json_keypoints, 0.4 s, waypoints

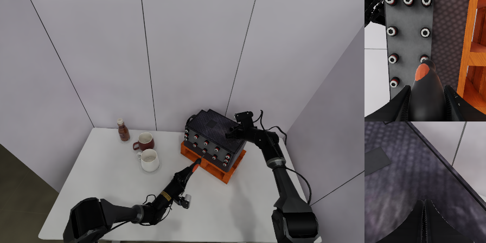R 492 -209 265, 71 30 -64, 39 -92 -1, 0. L 313 -17 166, 81 -58 1, -2 -4 -100, 32. Camera -66 8 901, 68 2 -74, 6 -100 3
{"right": {"points": [407.0, -245.2, 341.0, 488.2, -199.4, 264.8, 495.9, -217.9, 264.6]}, "left": {"points": [216.1, 53.3, 164.4, 313.0, -17.9, 139.5, 313.8, -15.8, 191.7]}}

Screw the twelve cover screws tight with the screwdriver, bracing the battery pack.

{"right": {"points": [408.3, -244.6, 335.6, 487.4, -199.4, 256.8, 495.1, -217.8, 256.6]}, "left": {"points": [183.2, 10.4, 162.1, 278.9, -62.5, 157.2, 281.0, -58.3, 176.7]}}
